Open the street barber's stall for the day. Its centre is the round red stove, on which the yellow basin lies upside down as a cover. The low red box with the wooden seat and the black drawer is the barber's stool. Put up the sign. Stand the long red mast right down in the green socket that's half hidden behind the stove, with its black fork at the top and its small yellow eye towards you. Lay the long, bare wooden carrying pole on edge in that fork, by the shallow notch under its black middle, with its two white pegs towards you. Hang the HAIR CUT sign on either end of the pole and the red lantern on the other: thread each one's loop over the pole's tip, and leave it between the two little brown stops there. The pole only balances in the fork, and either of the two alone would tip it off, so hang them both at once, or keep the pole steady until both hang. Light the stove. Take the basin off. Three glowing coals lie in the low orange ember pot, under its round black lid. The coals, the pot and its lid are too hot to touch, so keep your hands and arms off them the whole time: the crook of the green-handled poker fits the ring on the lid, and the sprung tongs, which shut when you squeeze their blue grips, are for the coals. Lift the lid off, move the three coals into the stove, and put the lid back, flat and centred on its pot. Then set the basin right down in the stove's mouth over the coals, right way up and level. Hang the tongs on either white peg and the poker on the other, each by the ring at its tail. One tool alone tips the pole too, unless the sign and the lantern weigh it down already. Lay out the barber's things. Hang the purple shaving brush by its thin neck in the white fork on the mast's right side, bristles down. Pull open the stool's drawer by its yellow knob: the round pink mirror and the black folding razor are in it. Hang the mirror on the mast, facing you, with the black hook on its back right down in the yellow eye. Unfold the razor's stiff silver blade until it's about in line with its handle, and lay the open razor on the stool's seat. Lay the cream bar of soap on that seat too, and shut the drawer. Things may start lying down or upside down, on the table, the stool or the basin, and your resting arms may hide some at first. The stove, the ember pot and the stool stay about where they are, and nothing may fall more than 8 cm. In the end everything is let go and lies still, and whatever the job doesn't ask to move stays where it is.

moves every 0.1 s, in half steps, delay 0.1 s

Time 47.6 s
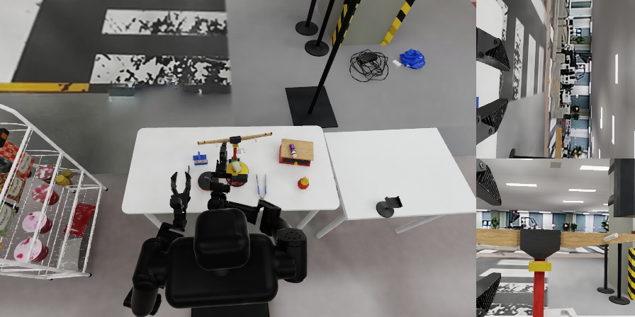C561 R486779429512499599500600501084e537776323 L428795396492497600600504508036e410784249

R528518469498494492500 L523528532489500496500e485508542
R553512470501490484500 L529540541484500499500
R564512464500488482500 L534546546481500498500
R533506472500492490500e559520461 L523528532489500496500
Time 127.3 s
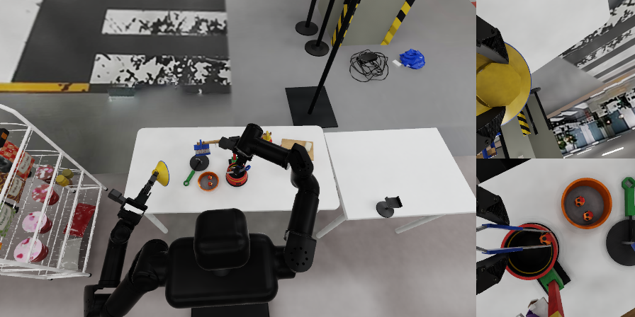C561 R503807405485599507545501589036e560714351 L394792392520526594554416511054e382766245

R511550502
R501554494
R501544496
R500536498
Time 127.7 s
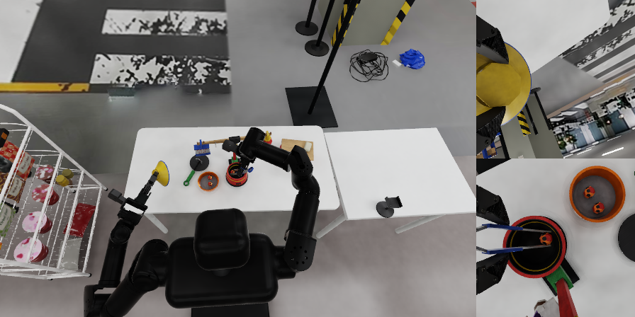C561 R506815406485599506545501589036e561718351 L394792392520526594554416511054e382766245

R500524498
R500520498
R498518500
R500520498
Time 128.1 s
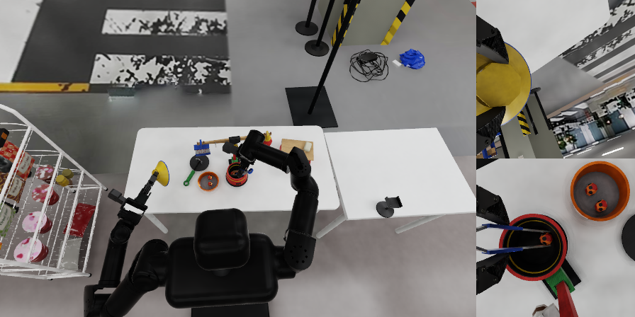C561 R506819406485599506545501589036e561720351 L394792392520526594554416511054e382766245

R500518498
R500518498
R500518498
R500514498
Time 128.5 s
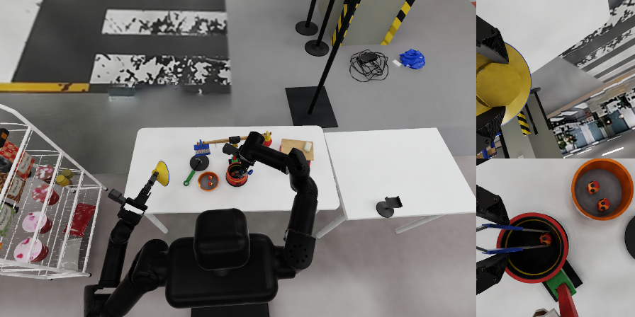C561 R506823406485599506545501589036e560722351 L394792392520526594554416511054e382766245

R500508498
R498504498
R498504498
hold
hold
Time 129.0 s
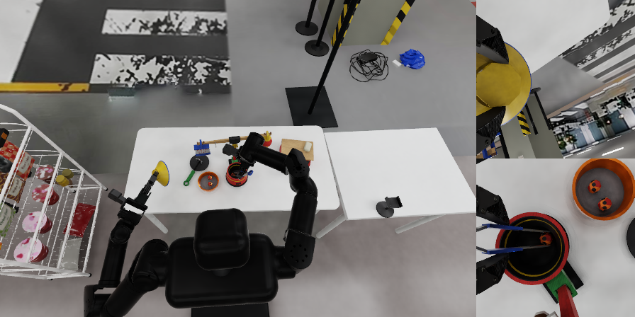C561 R506824406486599506545501589036e560723351 L394792392520526594554416511054e382766245

hold
hold
hold
R500500500500500500509
hold
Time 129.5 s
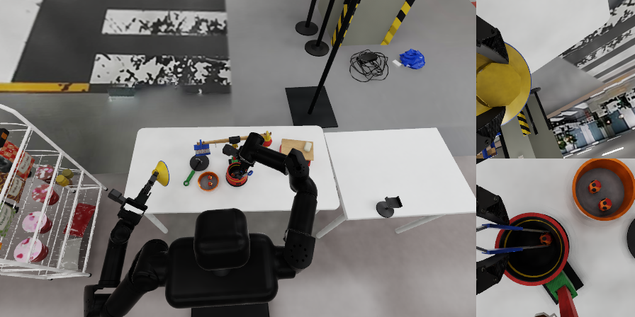C561 R506824406486599506545501589036e560723351 L394792392520526594554416511054e382766245

hold
hold
hold
hold
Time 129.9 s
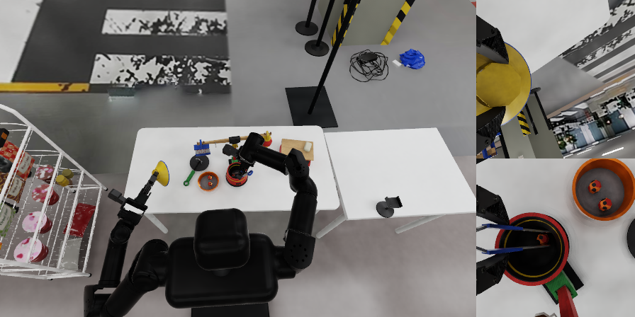C561 R506824406486599506545501589036e560723351 L394792392520526594554416511054e382766245

hold
R500456500
R500414500
R482394500504504501500
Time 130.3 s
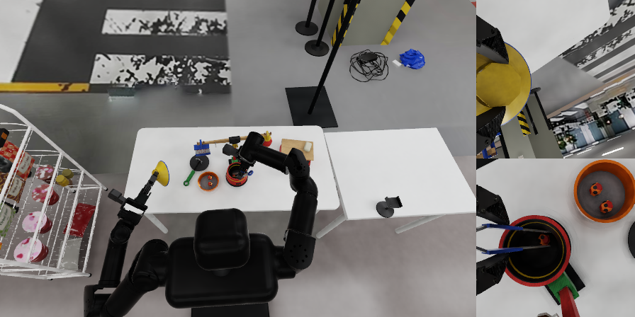C561 R506820405486599505545501589037e560721351 L394792392520526594554416511054e382766245

R467402491505508503500
R449434474503510505500
R439456472506514507500
R439474466504512507500
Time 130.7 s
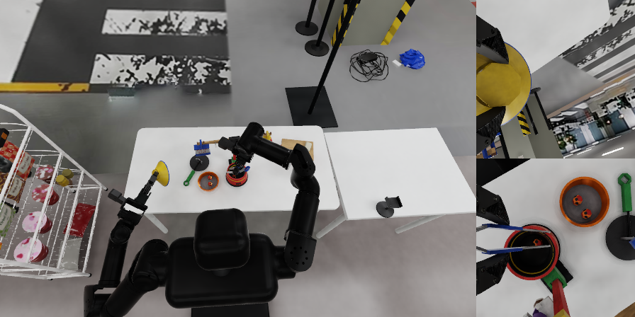C561 R498803401485598511552499585037e560715351 L394792392520526594554416511054e382766245

R439494466504514507500e494500501
R439510466504516509500e496502501
R453520471505514505500
R457534470503514505500
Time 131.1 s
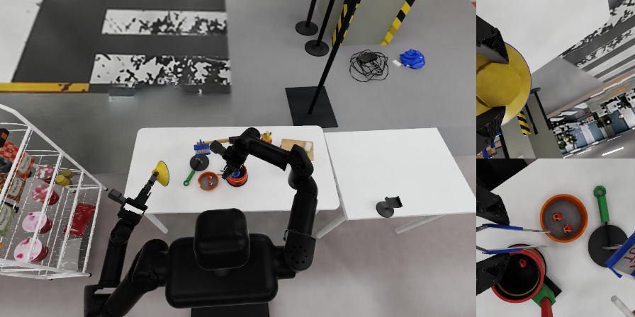C561 R486802396481597515560500580037e559718352 L394792392520526594554416511054e382766245

R457546470503514505500
R460548468501512504500
R475530477500506502500
R480524482500504502500
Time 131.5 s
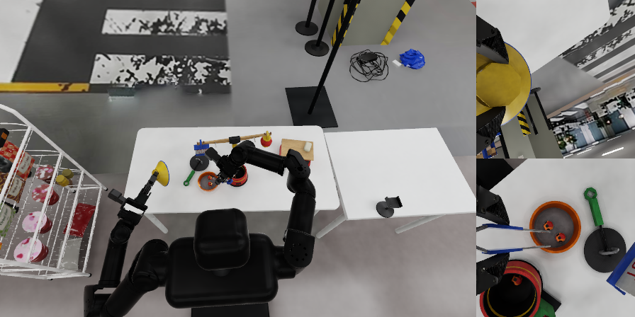C561 R478810391479596520568500574037e559724351 L394792392520526594554416511054e382766245

R481524488503506503500
R480526482501506504500
R484522485
R490518490500504500500
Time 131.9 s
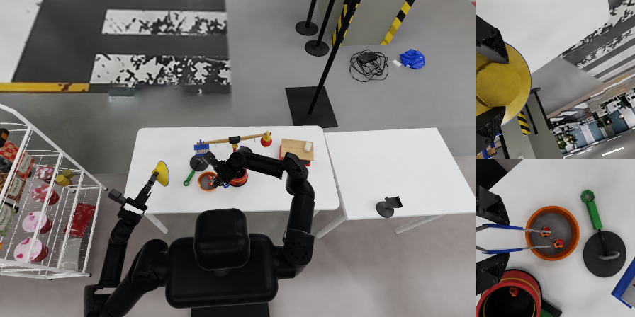C561 R475814389478595522571500571037e558728351 L394792392520526594554416511054e382766245

R490514492
R490512490500502502500
R490512490
R492512491500502502500
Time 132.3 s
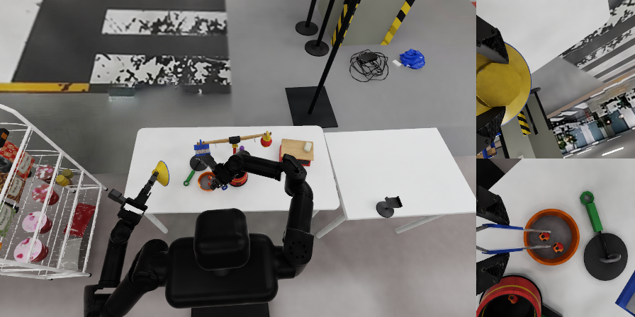C561 R472817387478595523572500569037e557731351 L394792392520526594554416511054e382766245

R495510495
R497506495
hold
hold
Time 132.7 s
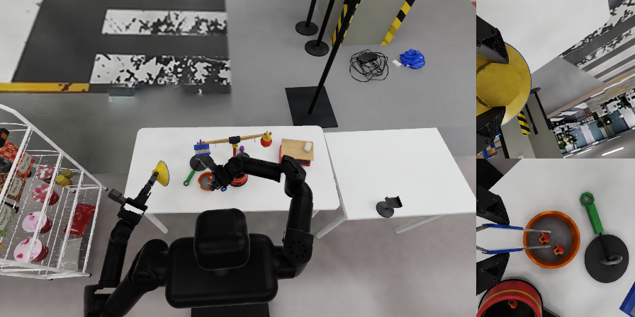C561 R471818386477595523573500569037e557732350 L394792392520526594554416511054e382766245

hold
R500516500500502502509
R500530500
R501526496
R502520498
R500520500
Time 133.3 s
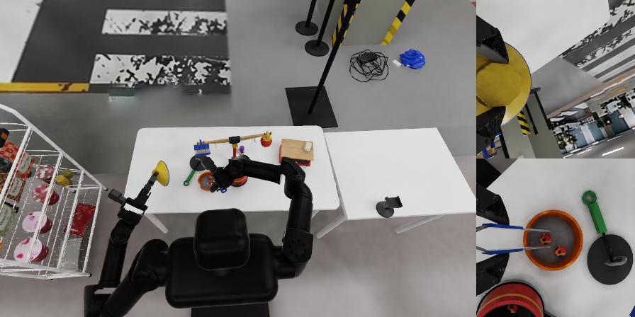C561 R471823386477594524573501568038e557735350 L394792392520526594554416511054e382766245

R502522498
R502514500
R500510500
R500512500
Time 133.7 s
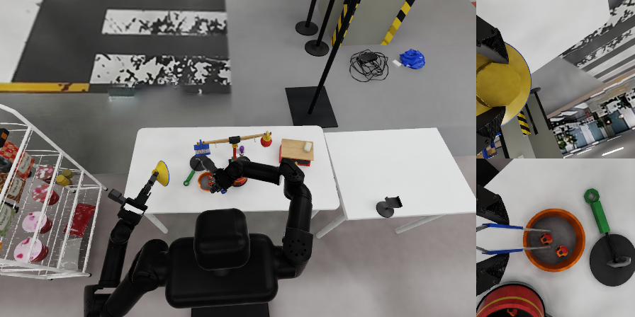C561 R471826386477594524573501568038e557736349 L394792392520526594554416511054e382766245

R500516498
R500516500
R500514500
R500508500
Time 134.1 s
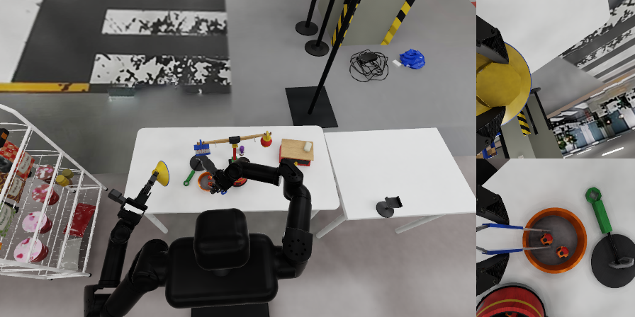C561 R471828386477594524573501568038e556737349 L394792392520526594554416511054e382766245

hold
hold
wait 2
R500500502500500502490
hold
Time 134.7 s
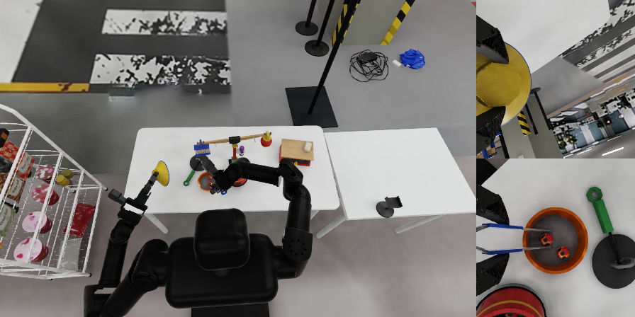C561 R471829386477594524573501568038e556738349 L394792392520526594554416511054e382766245

hold
R502500500500500500486
R502500500500500500486
R502500500500500500487
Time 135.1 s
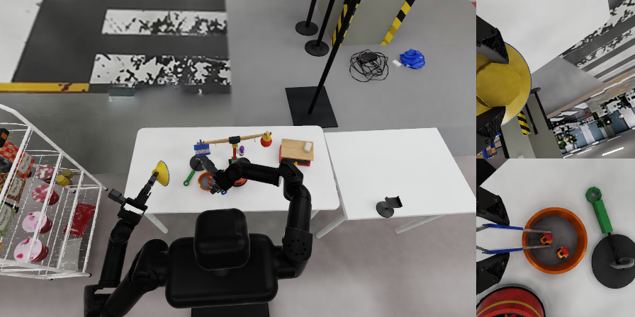C561 R471829386476594524573501568036e557737349 L394792392520526594554416511054e382766245

R507458503
R512416508
R536404533500506500490
R560420549500510498490
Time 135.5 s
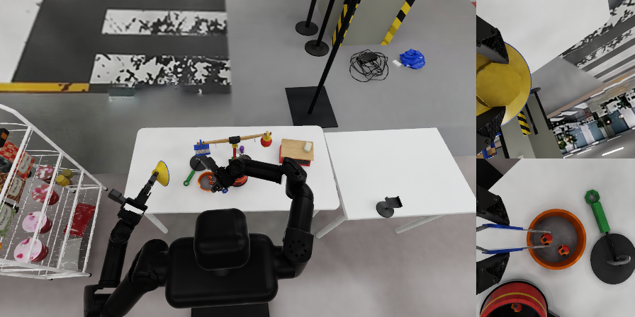C561 R474818387477595522574503567036e560732349 L394792392520526594554416511054e382766245

R570444550499510496490
R561456546500510498490
R553464538498508498490
R557472539498508498490
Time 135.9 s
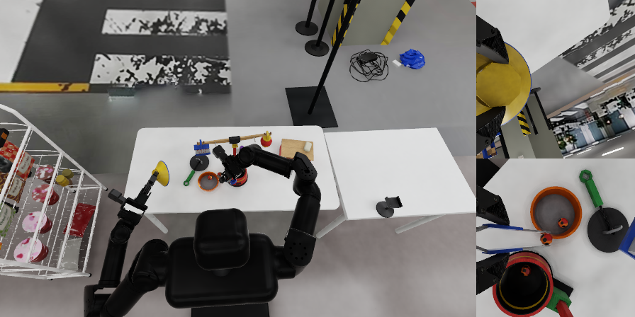C561 R486810394480596522578502563036e566726349 L394792392520526594554416511054e382766245

R560478542500510498490e518492496
R562484542499510496490e515496495
R559500538497508497490
R559512538498508498490
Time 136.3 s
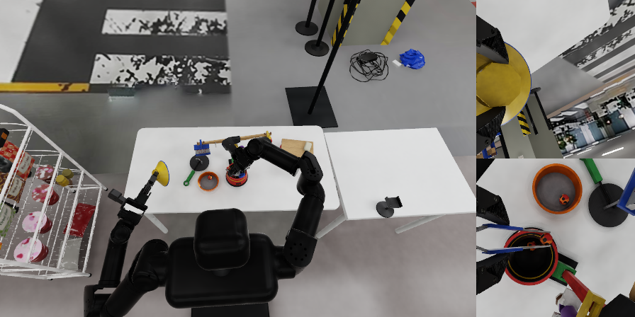C561 R498807401483596521581501558036e569724349 L394792392520526594554416511054e382766245

R555512535498510498490
R531530520
R510544506
R499550496
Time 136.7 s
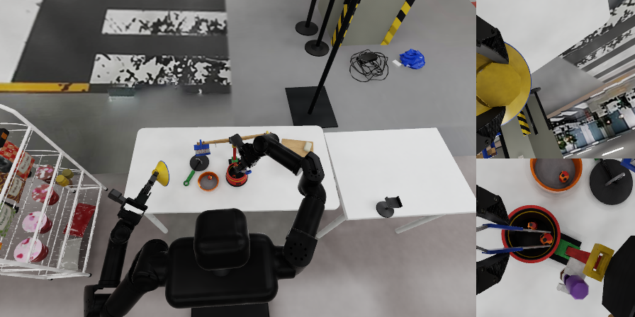C561 R507811407485597521584501554036e570725348 L394792392520526594554416511054e382766245

R497540497
R498530500
R500520500
R498516500
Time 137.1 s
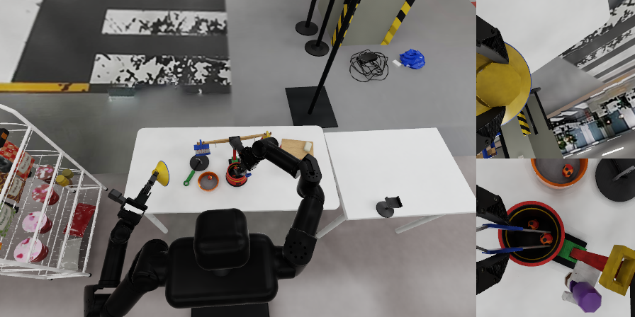C561 R507819407485597521584501554036e570728348 L394792392520526594554416511054e382766245

R498516500
R498516498
R500516498
R498516500
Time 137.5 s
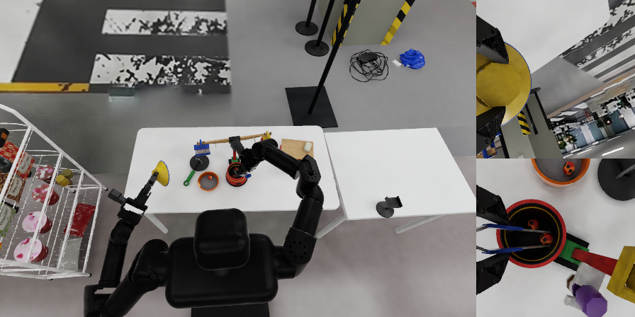C561 R507822407485597521584502554036e569730348 L394792392520526594554416511054e382766245

R498516500
R498510500
R500504500
hold
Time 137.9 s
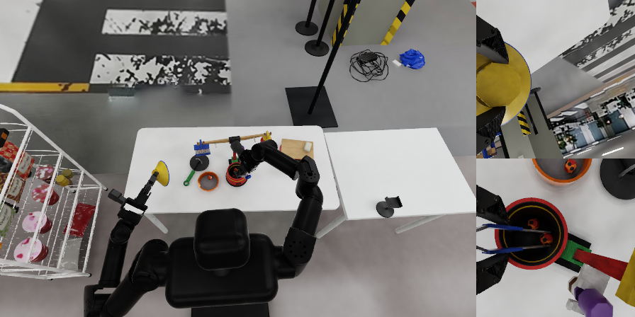C561 R507824407485597520584502554036e569731348 L394792392520526594554416511054e382766245

hold
hold
R498500500500500500509
hold
hold
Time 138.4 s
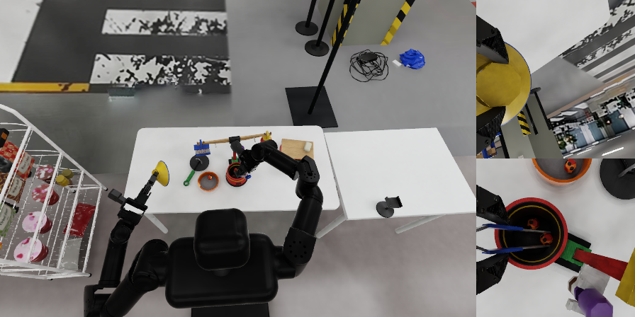C561 R506824407485597520584502554036e569731348 L394792392520526594554416511054e382766245

hold
hold
hold
hold
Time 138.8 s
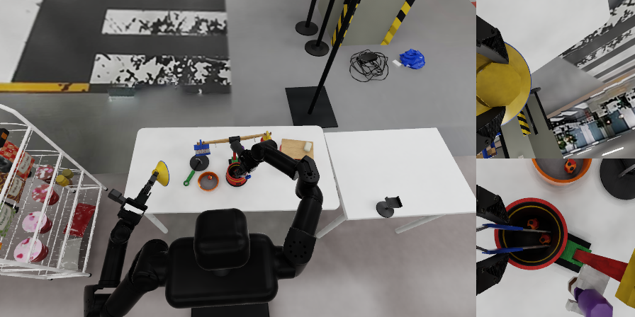C561 R506824407485597520584501554036e569730348 L394792392520526594554416511054e382766245

R500458500
R500414500
R476398503504500501500
R454410496506504501500
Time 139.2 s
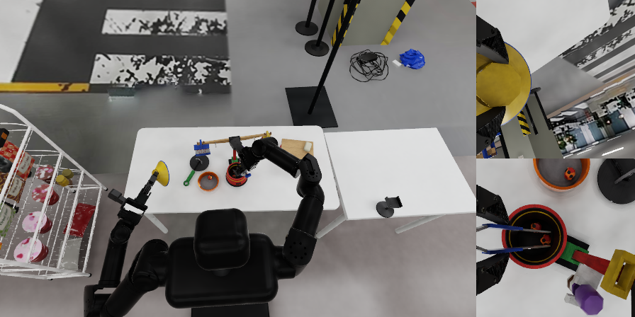C561 R506814406485597520584502554036e569727348 L394792392520526594554416511054e382766245

R437442483504504501500
R433464482505504503500
R435476481505506503500
R434494479504506501500
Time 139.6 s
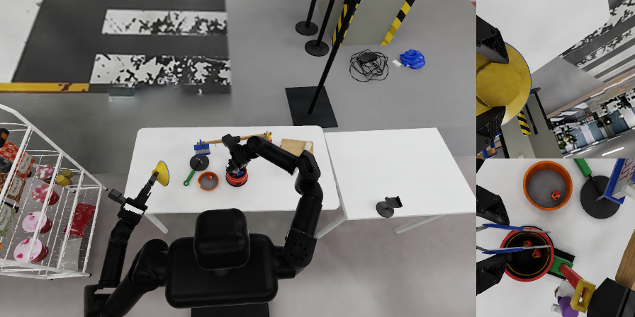C561 R494803403485596523587501550036e566724349 L394792392520526594554416511054e382766245

R431510476504506501500e468532505
R435518475502506502500e468536503
R437530475501506504500
R442536480503506503500
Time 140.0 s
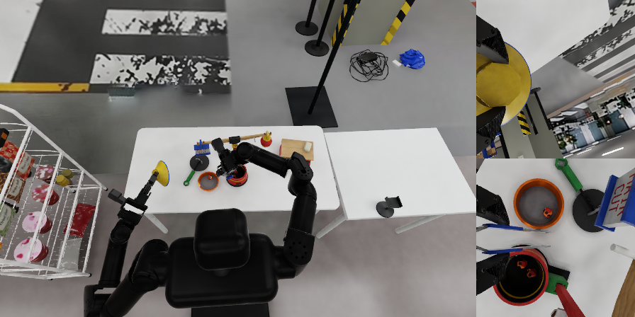C561 R481805399486595527589500545037e560729350 L394792392520526594554416511054e382766245

R449540480502504502500
R468528484
R477524489500504500500
R480524494
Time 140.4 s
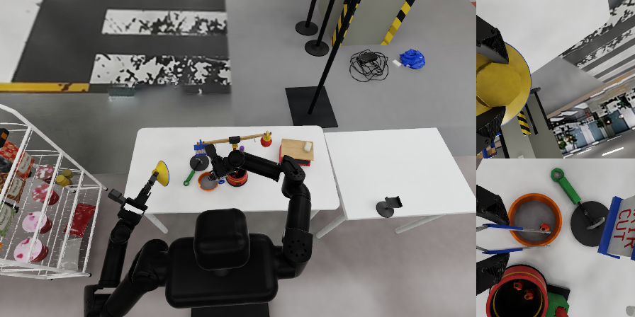C561 R472811396485595529590501543037e555734350 L394792392520526594554416511054e382766245

R478526491500502502500
R482520494
R486516493500502500500
R486512493
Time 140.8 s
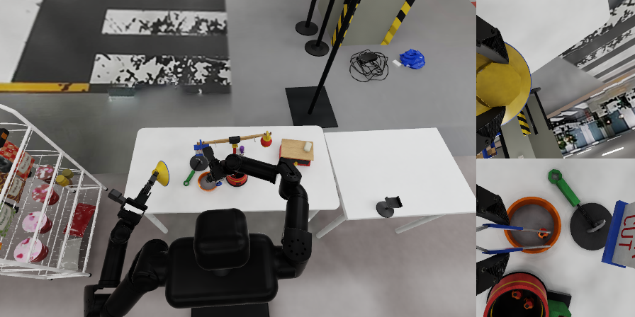C561 R468815395485594530591502541037e552737350 L394792392520526594554416511054e382766245

R491512496502502500500
R491512498
R490512494
R491510496
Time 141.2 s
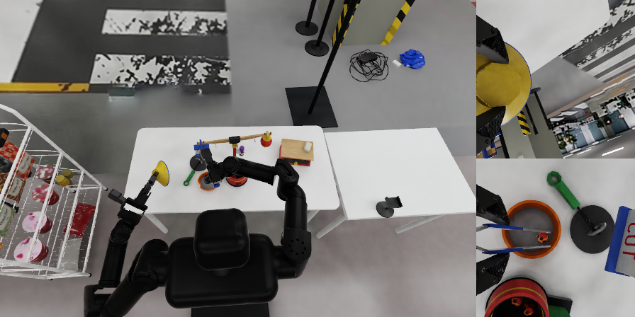C561 R466817394485594531592501540037e551738349 L394792392520526594554416511054e382766245

R498506498
hold
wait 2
R500516498500502500509
R500530498
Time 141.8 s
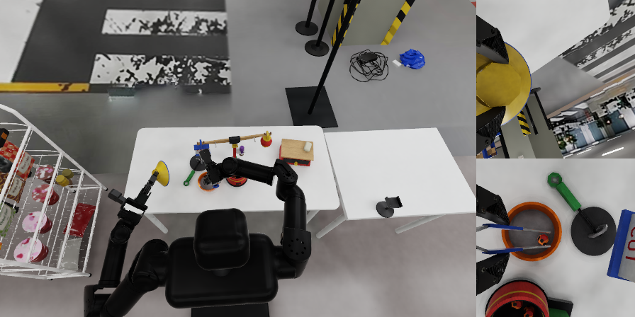C561 R465819394485594531592501540037e550739349 L394792392520526594554416511054e382766245

R499526496
R502520498
R500520500
R500522498
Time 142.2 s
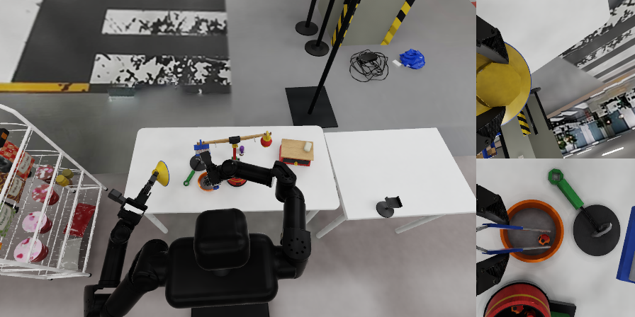C561 R465823394486594531592501539038e549741349 L394792392520526594554416511054e382766245

R500514498
R500510500
R500512500
R500516500
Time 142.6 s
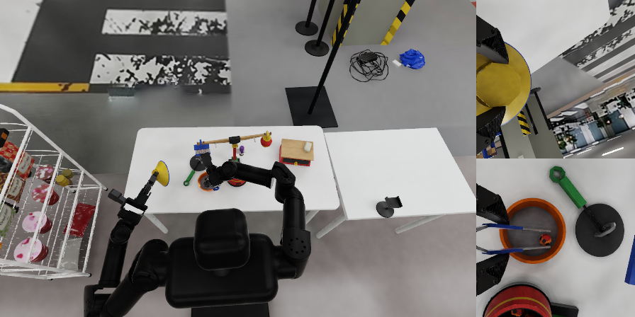C561 R465826394486594531592501539038e549742348 L394792392520526594554416511054e382766245

R500518500
R500514500
R500506498
hold
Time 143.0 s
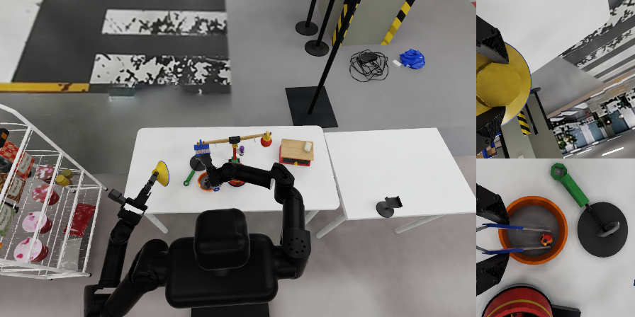C561 R465829394486594531592501539038e548743348 L394792392520526594554416511054e382766245

hold
hold
R500500500500500502490
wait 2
R500500502500500500486
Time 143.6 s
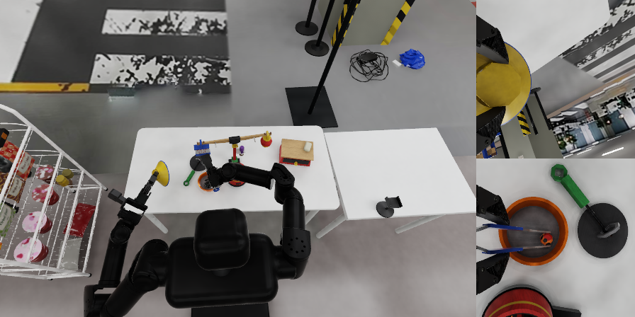C561 R465829393485594531592502539036e548743348 L394792392520526594554416511054e382766245

R500500502500500500486
R500500502500500500487
R511454502
R521408504498500498490
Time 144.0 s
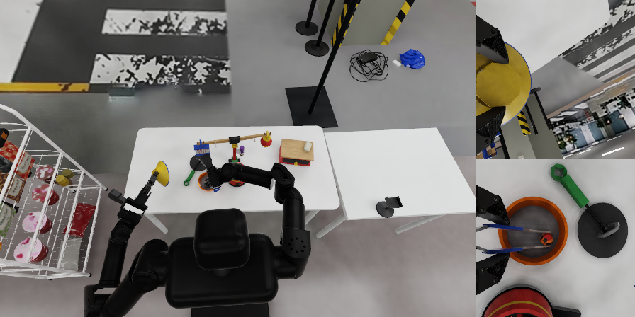C561 R466827392486594530592502539036e550741348 L394792392520526594554416511054e382766245

R549394518496500499490
R577410524493500497490
R587440524493500495490
R570456520493500497490
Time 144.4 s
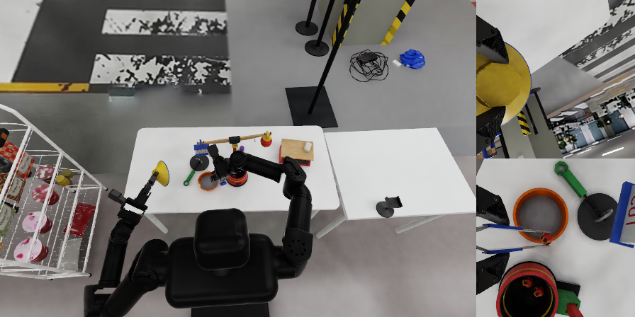C561 R477812395487596525592502539036e558735350 L394792392520526594554416511054e382766245

R565464517493500497490e530484498
R547474517e520492498
R546486515496502499490
R559494510493500497490
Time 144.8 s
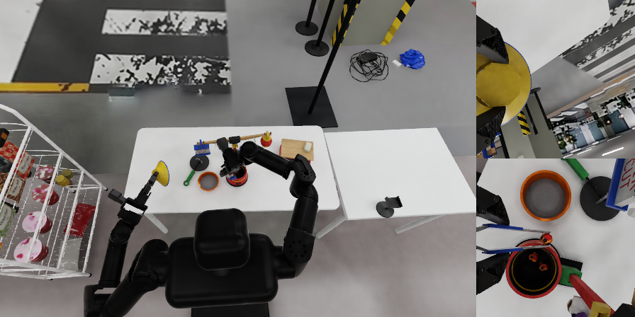C561 R490806397489597520592502540036e565730349 L394792392520526594554416511054e382766245

R578492518493502495490
R554494513
R535518511
R524538505498498498490
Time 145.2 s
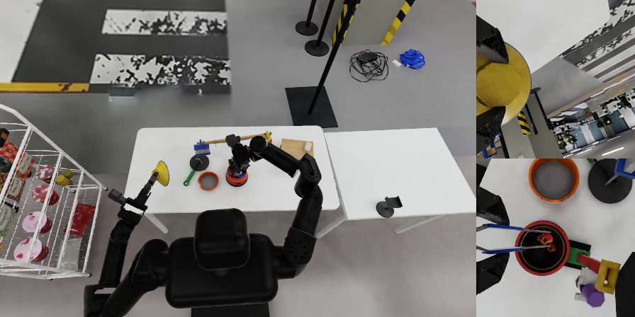C561 R500805400491598517592502539036e568729348 L394792392520526594554416511054e382766245

R525544501
R519536502
R510524498
R506520499
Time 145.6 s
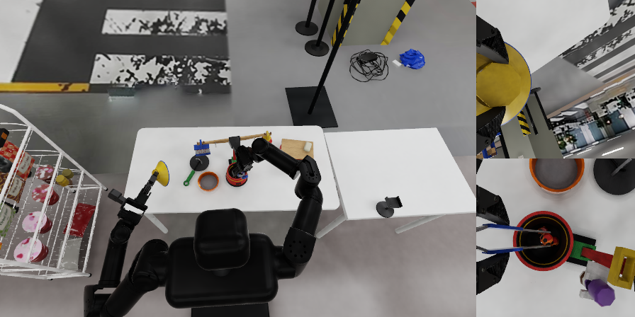C561 R504813401492598516592501540036e569731348 L394792392520526594554416511054e382766245

R502520500
R500520500
R498518498
R497516497
